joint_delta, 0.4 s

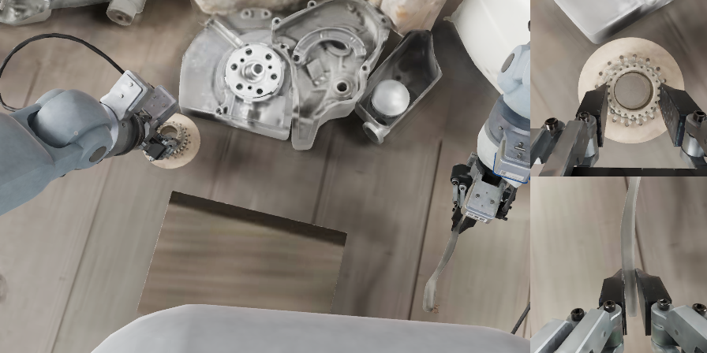R joints 27 76 -143 68 7 46 -11, 342 -253 120, -43 12 -90, 28 96 0, 10. L joints 21 -40 54 -81 -60 31 0, 470 207 77, 31 -26 -91, -64 -77 -1, 38. Camera 90 20 1186, 28 2 -96, 8 -100 0

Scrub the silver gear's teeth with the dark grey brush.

R552456545546706457370490 L469512536466467502457482
